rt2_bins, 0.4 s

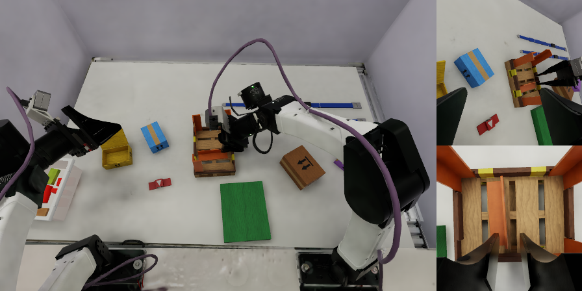R 333 -3 72, -6 74 -67, 100 8 0, 26. L 299 295 212, 85 -44 -30, -16 -74 66, 92. Camera 9 3 706, 45 1 -89, 2 -100 -1

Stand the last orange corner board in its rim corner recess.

0 129 127 128 127 129 128 180 128 128 128 128 128 128 0
